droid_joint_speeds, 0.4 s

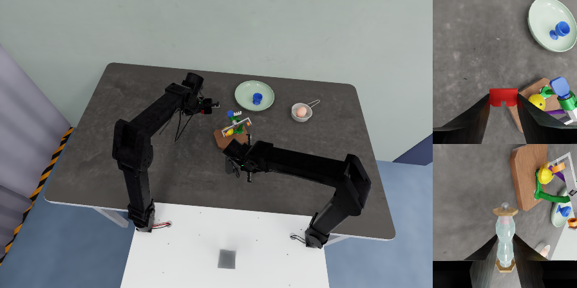R joints 61 94 67 -45 36 -39, 265 -59 104, 58 -8 -81, 81 7 58, 20. L joints -18 103 89 -41 6 -19, 441 136 141, 45 -26 -85, -8 -96 25, 34. Camera -181 40 911, 52 3 -86, 9 -100 1

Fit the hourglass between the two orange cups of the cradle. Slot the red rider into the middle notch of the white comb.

[0.04, -0.19, -0.51, 0.92, 0.52, -0.62, 0.86, -0.16, -0.23, -0.36, 0.63, 0.17, 0.22, 0.83]
